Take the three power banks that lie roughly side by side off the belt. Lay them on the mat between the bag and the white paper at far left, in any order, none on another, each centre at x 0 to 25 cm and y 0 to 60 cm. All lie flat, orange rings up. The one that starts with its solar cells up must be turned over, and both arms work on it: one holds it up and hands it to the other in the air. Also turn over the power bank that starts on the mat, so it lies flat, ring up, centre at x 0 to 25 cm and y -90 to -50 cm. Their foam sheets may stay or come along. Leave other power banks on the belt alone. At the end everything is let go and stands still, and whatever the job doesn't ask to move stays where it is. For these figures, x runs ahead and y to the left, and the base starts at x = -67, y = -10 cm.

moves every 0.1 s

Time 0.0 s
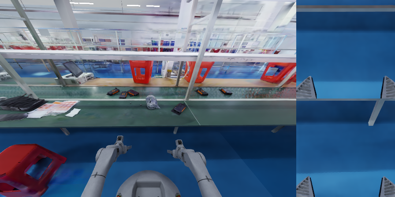C535 R567715345503588548600497499119e554606230 L447710351498586551600500504119e440606231 E500533

R500492501501500503500 L503493501501500499500 E498498
R499484502503500505500 L507486502502500499500
R500469503506501510500 L516473502504501497500
R499458504508501515500 L523463502506502495500
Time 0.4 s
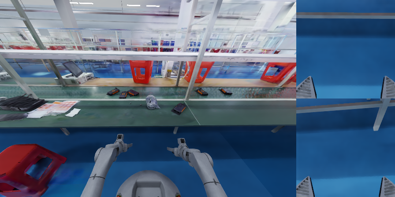C535 R565708347495585552600506499119e555606228 L449703353499584554600499503119e441606229 E500533

R500444505511501519500 L528451503508502494500
R498436506512501522500 L532444503508502493500
R498433506512501523500 L534441504509503492500
R497432507513501523500 L533441505509503493500
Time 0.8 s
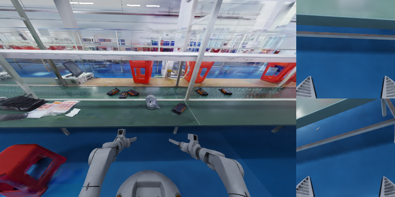C535 R565678352469567567591541501119e561605221 L462678356509575566599489499119e443605220 E500533

R497433507513501523500 L533441504509503493500
R497433508513501523500 L534440505509502493500
R495434512513500524500 L533443507509503494500
R493435515512500526500 L533445510509503494500
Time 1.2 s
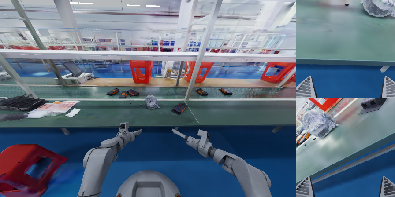C535 R563651356451540577572569511119e564605222 L475654360518564575598481493119e446604218 E500533

R490438523512500528500 L536455518507506497500
R487440529512499530500 L540463526506508500500
R486443535512499532500 L541472539506510504500
R485444538511498533500 L542481547505512507500
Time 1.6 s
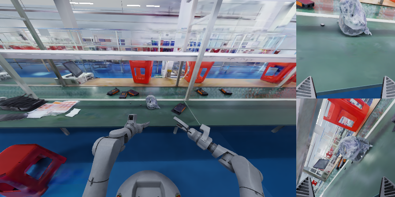C535 R557627367440503580536590524119e563607236 L492641371527558577596483479119e447606230 E500533

R486450535510498530500 L542485551505513509500e488502574
R488455532509499526500 L542485553505514509500
R491468523507499519500 L537487549504512509500
R493477516505499513500 L533486544504510507500
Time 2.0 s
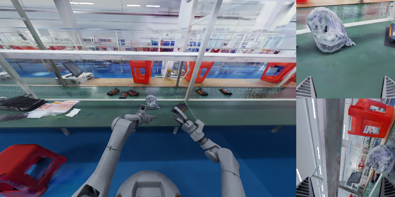C535 R553613376442477578507594533119e561607249 L507637388533558575593494463119e443606255 E500533

R497488508502500506500 L523489531503507505500
R498494503e503500499 L514492522503505504500
R499498501e505501497 L507495512502503502500
R500502500 L502496505
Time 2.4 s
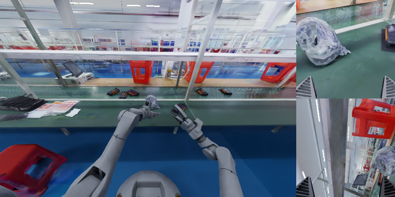C535 R552610379443472578502594535119e561607250 L514635397536557574590500456119e443602267 E500533

L500498502
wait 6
B504498494
B509496488
B513493484
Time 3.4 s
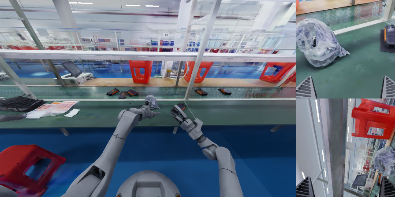C535 R553610379444472578502594535119e561607250 L515634398537557573590500455119e443602268 E500533

B517492482
B519491481
B520490481
B521490481
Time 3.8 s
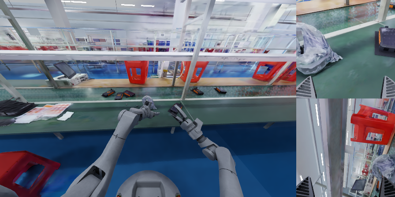C534 R557608376444472578502594535119e566605248 L520632395536557573590500455119e448600266 E500533

B521490481
B521490481
B521490481
B521491481
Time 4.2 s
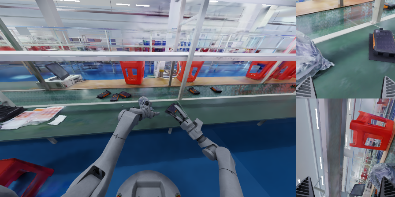C533 R550609380444472578502594535119e558606252 L513633400537557573589500455119e440601270 E500533

B521491481
B521491482
B521491482
B521490482
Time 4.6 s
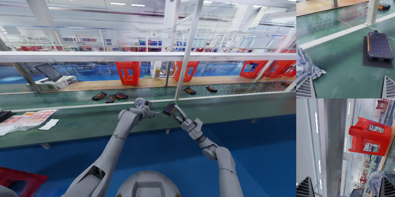C534 R553612379444472578502594535119e560609251 L515636399537557573589500455119e443604269 E500533

B521490481
B521490481
B521490481
B521491481
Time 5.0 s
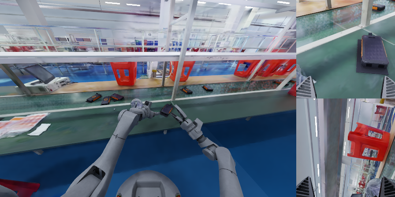C534 R551609377445472579503594535119e557606248 L513634396537557573589500454119e440601267 E500533

B521491481
B521491481
B521491481
B521491481
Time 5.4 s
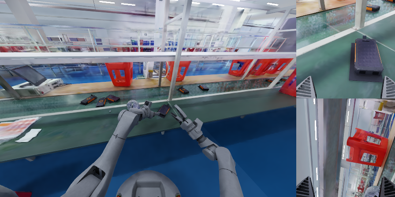C534 R552611377444472578502594535119e560607249 L515635396537557573589500455119e442603267 E500533

B521491481
B521491481
B521491481
B521491482
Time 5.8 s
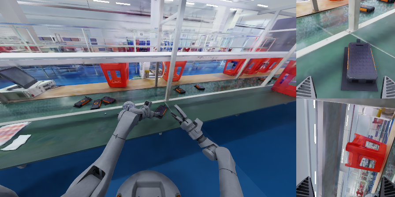C534 R553610380444472578502594535119e560606251 L515634399537557573589500455119e442602269 E500533

B521491482
B521491482
B521490481
B521490481
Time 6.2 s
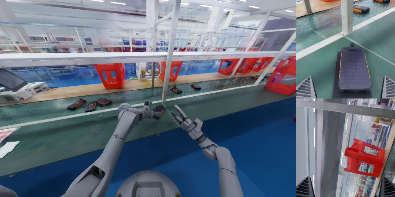C534 R553610379444472578502594535119e560606250 L516634398537557573589500455119e443602269 E500533

B521490481
B521491481
B516493486
B512496492
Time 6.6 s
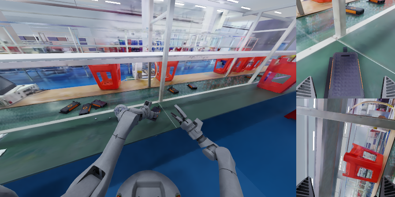C534 R555612380444472578502594535119e562608252 L517636399537557573589500455119e445604270 E500533

B508498496
hold
hold
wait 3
L502506504497499501500
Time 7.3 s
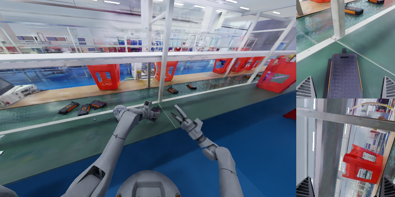C533 R553612382444472578502594535119e560609253 L516637401537558573589500455119e443603273 E500533

L503513509494499503500
L506522517491498504500
L508528524490498505500
L511529527492499504500
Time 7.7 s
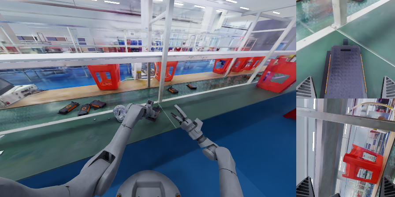C533 R553612382444472578502594535119e560609253 L518645407533567567590499457119e449599282 E500533

L511527528494499503500
L509519523
L508512518
L504508512
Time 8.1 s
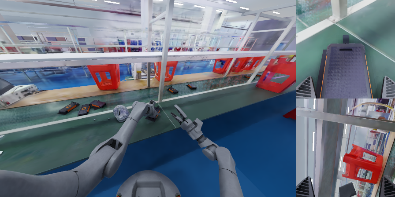C533 R553612382444472578502594535119e560609253 L522655415531571563590499457119e453593292 E500533

L502504507
L500501504
L499500502
L499499501500500500460
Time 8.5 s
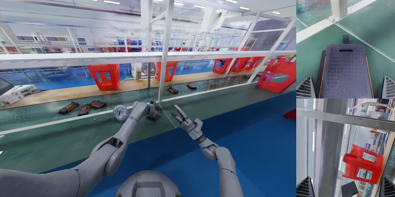C533 R553612382444472578502594535119e560609253 L522656417530571563590500457110e454592293 E500533

L499499501500500500460
L499498500500500500460
L500497500500500500460
L500497500500500500460
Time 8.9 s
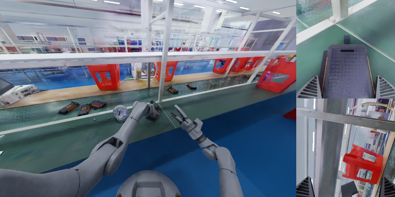C533 R553612382444472578502594535119e560609253 L522656417530571563590500457098e453592293 E500533

L501498500500500500460e495499502
L501498500e495499502
L498498501
L499498501
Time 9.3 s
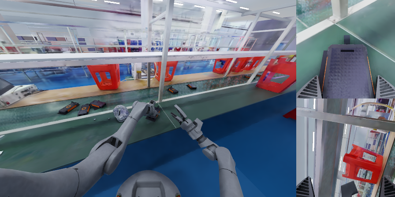C533 R553612382444472578502594535119e560609253 L522656417530571563590500457098e453592294 E500533

L500498501
hold
hold
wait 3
L500495500
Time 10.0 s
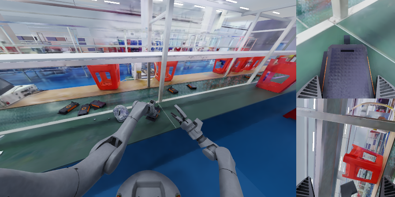C533 R553612382444472578502594535119e560609253 L522655417530571563590500457098e452591294 E500533

L500491500
L501481499500500497490
L502473497499500494490
L504466494498501486490
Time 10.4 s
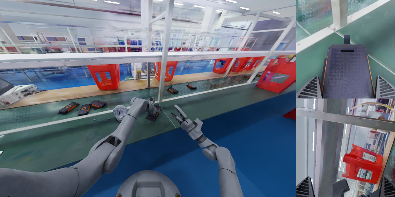C533 R553612382444472578502594535119e560609253 L523646416535569563590493457098e451592294 E500533

L507464490496502480490
L507468487495502473490
L511472483494503468490
L510475483494503465490
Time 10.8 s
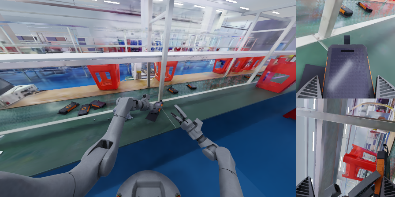C533 R553612382444472578502594535119e560609253 L526634412559557557581461456097e446595289 E500533

L510474484494503464490
R499500502 L509476484494502464490
R498500504e504500501 L510475483494502464490e490507485
R496499509e504500505 L511474483493503463490e494505490
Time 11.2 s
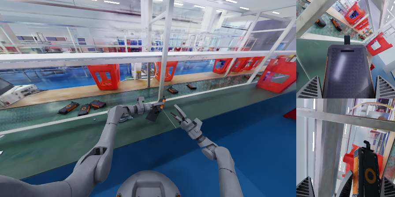C533 R552612382444472578502594535119e561609253 L532621405583523551548423457097e441599282 E500533

R495498513 L506476485493503464490
R494497516 L507477488494502469490
R493496516 L508477489496501473490
R494497512 L505483493497501481490
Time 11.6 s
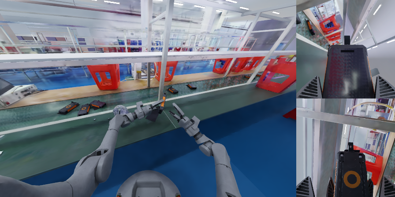C533 R550612388444472578502594535119e561608257 L535611399587487547506407464097e442600281 E500533

R495497509 L503488495498501487490
R497499505 L500492499499500493490
R498499502 L499494501500499497490
L498496502
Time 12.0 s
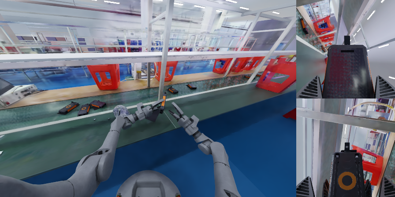C533 R550611389444472578502594535119e560608258 L536609398587481547499406465097e443600282 E500533

L498497501
L498498500
L498498500
hold
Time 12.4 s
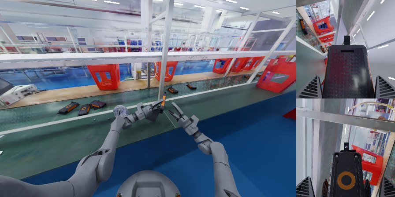C533 R550611389444472578502594535119e560608258 L535609398586481547498406465097e443600281 E500533

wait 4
R497499505
R493497509
R488494517
R484492522
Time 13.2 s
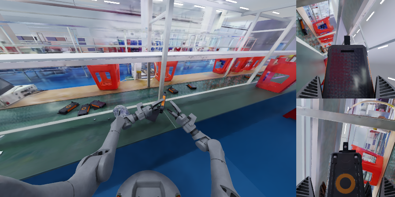C533 R547610393444473578503594535119e559607261 L535608398586481547498406465097e444600281 E500533

R481489526501500501500
R481489526
R486491521
R490492516
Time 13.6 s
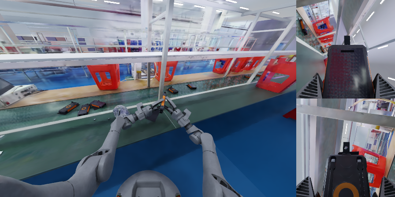C533 R539607402444472578502594535119e555605267 L535608398586480547498406465097e444600281 E500533

R494495510
R496497507
R498500503
hold
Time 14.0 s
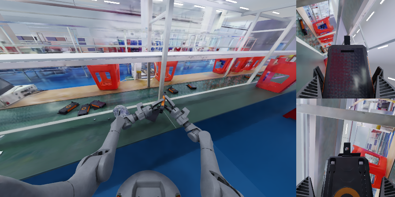C533 R537605405444472578502593536119e554604270 L535608398586480547498406465097e444600281 E500533

R500501500500500500460
R500501500500500500460
R501500500500500500460
R501500500500500500460e505501498
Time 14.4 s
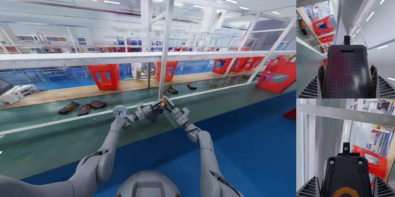C533 R537606405444472578502593535097e554604270 L535608398586480547498406465097e444600281 E500533

R501500500500500500460
R502501499500500501460
L501502500
hold
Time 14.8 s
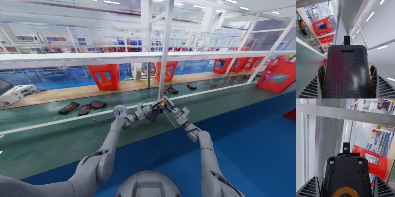C533 R537606405444471578502593536097e555604269 L535608398586480547498406465097e444600281 E500533

hold
hold
hold
hold
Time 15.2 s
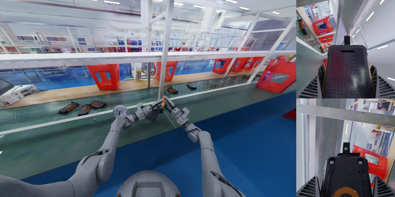C533 R538606405444471578501593536097e555605269 L535608398586480547497406465096e444600281 E500533

hold
L499500500500500500525
L499500500500500500525
L493502496500500500523
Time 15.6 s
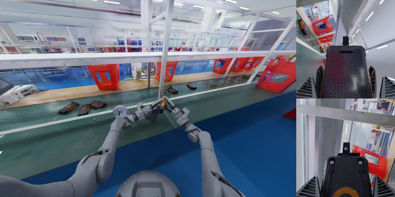C533 R538606405444471578501594535097e555605269 L535608398586480547497406465116e443600281 E500533

L487504493500500500505
R501500502500499496490 L472506489501500502500
R502503504500498492490 L461507487502499505500
R505507508501496483490 L447504492505498510500
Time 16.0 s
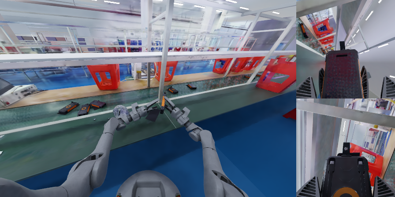C533 R538607406442475577506594535097e557605270 L525608396586481547501408462119e438601277 E500533

R507510511501494477490 L441502495507498513500
R513512514501493471490 L435496503509497517500
R515514516501492467490 L435495508511496520500
R517515517502492465490 L435492510512496520500
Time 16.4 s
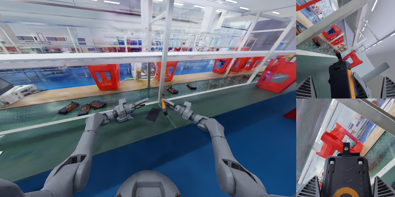C533 R541616410428504569542583538097e573601277 L498605397587495550525418449119e422598273 E500533

R517514517502492464490 L433491512512495521500
R516514514502492465490 L432488514513495521500
R514514512502492465490 L433487514513495521500
R511516509502492465490 L432489514513495521500
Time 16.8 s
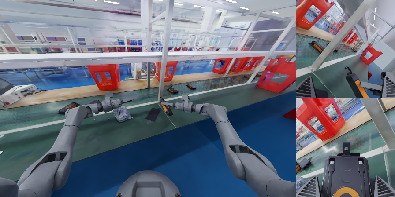C533 R544626414431540560571553546096e584595285 L471601402582510556549438438120e408589272 E500533

R510516507502492465490 L433491513512496521500
R509517505502493466490 L433499511508496522500
R508516505502493466490 L432507509505496523500
R506520505502494472490 L433517506501496524500
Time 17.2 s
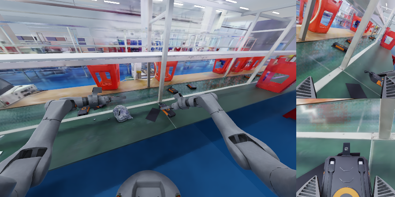C533 R545636413447566554581520555096e588591289 L448600406575525561565460436120e398580271 E500533

R507521507502495478490 L435524504498496525500
R507528506502497486490 L435528503497495526500e476464496
R505529506502499492490 L435528503497495526500e479465497
R504528505501500496490 L439525502497496523500
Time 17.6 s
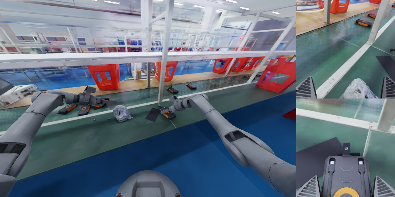C533 R547649415460575552580501560096e587590290 L421613407556554563580486441120e388566270 E500533

R500526501 L446522502497496520500
R503516503 L462515502498497514500
R502509502 L474510502499498510500
R502502502501500499525 L486505502500498505500
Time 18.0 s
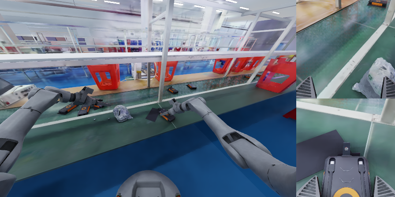C533 R547655415460576552580501560097e586591289 L408618407544564563583499444120e386561271 E500533

R501500502501500499525 L494502501
R501499502501500499523 L498502500
R502500501 L498503499
R502500501 L498503500
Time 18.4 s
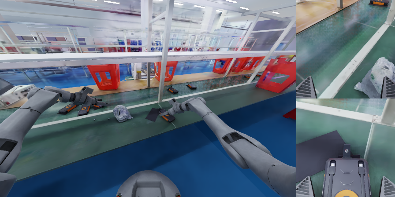C533 R546655415460575552580501560119e586591289 L407618408543564564583500444120e386561270 E500533

R503501501 L498503500
R502501501 L499502500
L499502499
hold
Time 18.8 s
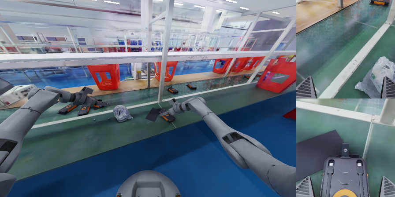C533 R547655415461576553580500560119e586591289 L407618408543564564583500444120e386561270 E500533

hold
hold
hold
R501492499
R502484497
